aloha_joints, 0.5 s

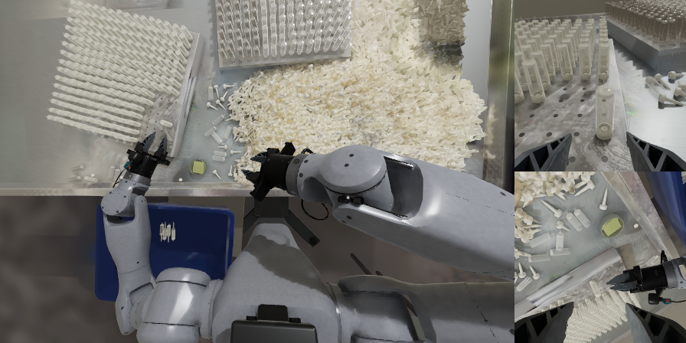R joints -130 42 147 -130 -28 -33 9, 287 54 282, 10 70 -71, -74 53 42, 35. L joints 135 -47 -127 -112 -45 16 -25, 390 395 95, 90 -23 -38, -26 -97 -1, 40. Camera 293 1 713, -5 8 -100, -1 -100 -7
[2.365, -0.823, -2.219, -1.962, -0.778, 0.281, -0.431, 0.48, -2.269, 0.731, 2.570, -2.267, -0.491, -0.570, 0.153, 0.43]

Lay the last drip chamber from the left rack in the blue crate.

[2.336, -0.778, -2.167, -1.929, -0.806, 0.260, -0.416, 0.49, -2.269, 0.731, 2.570, -2.267, -0.491, -0.570, 0.153, 0.44]
